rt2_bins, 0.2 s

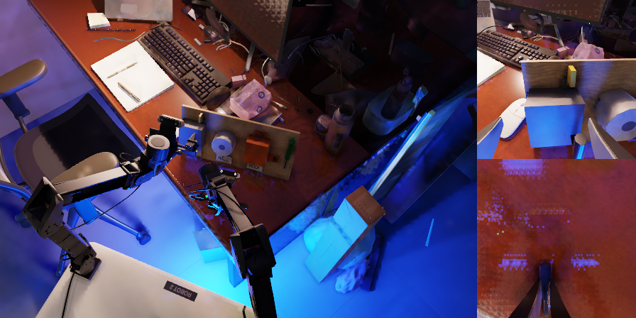R 338 -19 14, 24 2 -97, 12 -99 1, 10. L 451 168 188, 94 1 -35, 2 -100 3, 84. Camera -153 -269 1244, 47 19 -86, 37 -93 0

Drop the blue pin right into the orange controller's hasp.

0 128 128 130 128 126 128 255 110 144 127 124 127 117 1
